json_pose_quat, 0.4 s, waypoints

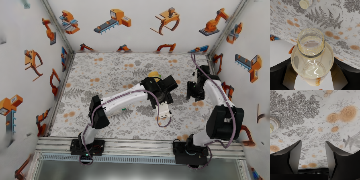R 289 -333 96, 24 -2 -97, -12 -99 -1, 49. L 270 -117 193, 28 -30 -91, -23 90 -37, 61. Camera -135 6 942, 49 2 -87, 3 -100 -1
{"right": {"position": [0.289, -0.333, 0.096], "rotation": [0.004, 0.991, -0.061, 0.119], "gripper": 0.049}, "left": {"position": [0.270, -0.117, 0.193], "rotation": [0.118, -0.139, 0.968, -0.174], "gripper": 0.061}}

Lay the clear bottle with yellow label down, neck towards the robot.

{"right": {"position": [0.298, -0.335, 0.102], "rotation": [0.009, 0.986, -0.051, 0.160], "gripper": 0.050}, "left": {"position": [0.271, -0.108, 0.064], "rotation": [0.089, -0.051, 0.994, -0.023], "gripper": 0.058}}
